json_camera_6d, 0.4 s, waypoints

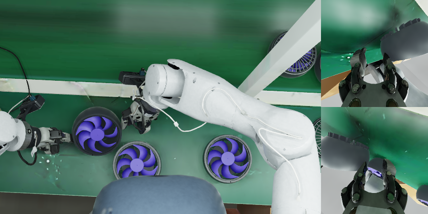R -84 53 1228, -44 47 77, 87 1 49, 44. L -270 95 1223, 52 15 84, 83 -32 -45, 44. Camera 1288, 0 -16 -99
{"right": {"position": [-0.084, 0.053, 1.228], "rotation": [-0.220, -0.884, 0.411, 0.870, 0.012, 0.492], "gripper": 0.044}, "left": {"position": [-0.270, 0.095, 1.223], "rotation": [-0.201, -0.937, 0.286, 0.833, -0.317, -0.454], "gripper": 0.044}}

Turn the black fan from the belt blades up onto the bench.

{"right": {"position": [-0.089, 0.057, 1.239], "rotation": [-0.200, -0.872, 0.448, 0.878, 0.044, 0.476], "gripper": 0.045}, "left": {"position": [-0.266, 0.093, 1.234], "rotation": [-0.209, -0.924, 0.320, 0.828, -0.341, -0.445], "gripper": 0.045}}
